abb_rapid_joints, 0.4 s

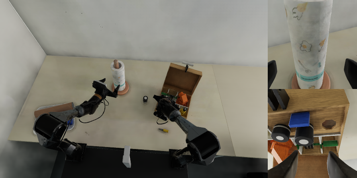R joints 34 85 -47 -42 45 -92, 312 -229 140, 50 -26 -83, 47 88 1, 42. L joints -25 91 -33 0 -37 0, 387 127 194, 88 -38 -29, -39 -92 0, 99. Camera -97 -41 1021, 48 2 -88, 6 -100 1
T_ROB_R: MoveAbsJ [33.8,85.4,-47.1,-41.8,44.9,-92.5], vmax, fine, tool0;
T_ROB_R: g_MoveTo 41.6;
T_ROB_L: MoveAbsJ [-24.6,91.0,-32.7,-0.4,-37.0,-0.4], vmax, fine, tool0;
T_ROB_L: g_MoveTo 98.7;

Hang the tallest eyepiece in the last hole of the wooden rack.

T_ROB_R: MoveAbsJ [38.4,97.9,-63.6,-31.4,52.0,-95.4], vmax, fine, tool0;
T_ROB_R: g_MoveTo 51.3;
T_ROB_L: g_MoveTo 99.4;
